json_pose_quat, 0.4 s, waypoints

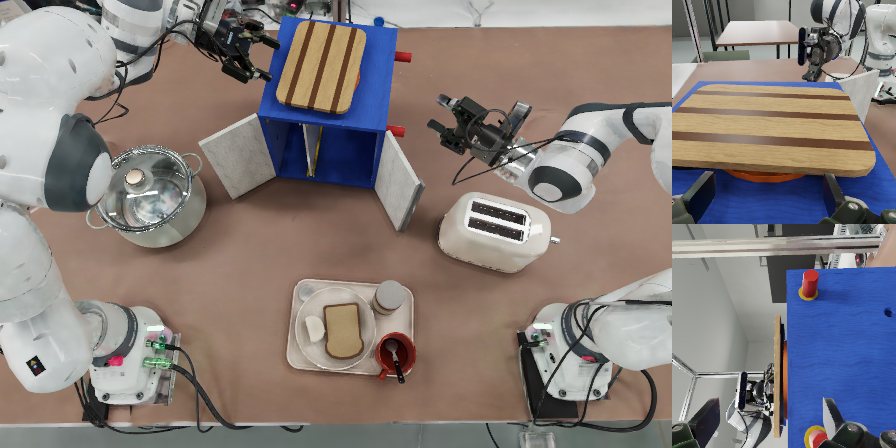R 443 -190 305, 61 79 0, 0 0 -100, 82. L 561 156 323, -15 -89 -42, -99 15 2, 85. Camera -89 23 1036, 35 0 -94, -1 -100 0
{"right": {"position": [0.443, -0.190, 0.305], "rotation": [0.670, -0.669, 0.226, -0.227], "gripper": 0.082}, "left": {"position": [0.561, 0.156, 0.323], "rotation": [0.413, 0.553, -0.637, 0.343], "gripper": 0.085}}

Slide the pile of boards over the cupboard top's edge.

{"right": {"rotation": [0.671, -0.668, 0.226, -0.228]}, "left": {"position": [0.571, 0.153, 0.303], "rotation": [0.405, 0.549, -0.640, 0.353]}}
